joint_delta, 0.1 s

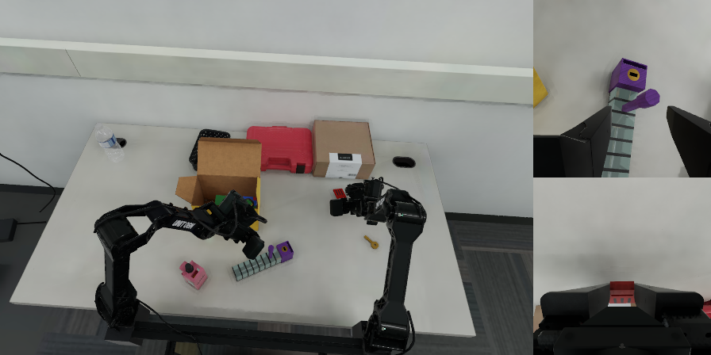R joints -3 145 70 20 -19 -12, 492 -307 45, 56 29 -78, -29 95 14, 26. L joints -43 113 49 8 21 -4, 261 7 175, 15 -63 -77, -75 -58 33, 41. Camera -138 -41 1136, 55 3 -84, 9 -100 2

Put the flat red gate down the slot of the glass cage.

R518448493414471576474 L500500500500500500501
